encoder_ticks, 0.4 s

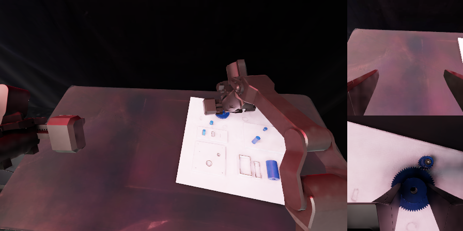R joints 6 139 120 -50 0 0, 556 -194 38, 37 4 -93, 10 -99 0, 29. L joints -1 69 73 -45 0 0, 348 246 273, 75 -2 -66, -1 -100 1, 86. Camera 185 -16 545, 56 4 -83, 3 -100 -3
2116,3630,3418,1483,2045,2049,29,2042,2836,2877,1538,2052,2043,86

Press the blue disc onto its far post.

2116,3633,3399,1504,2045,2049,22,2042,2836,2877,1538,2052,2043,86
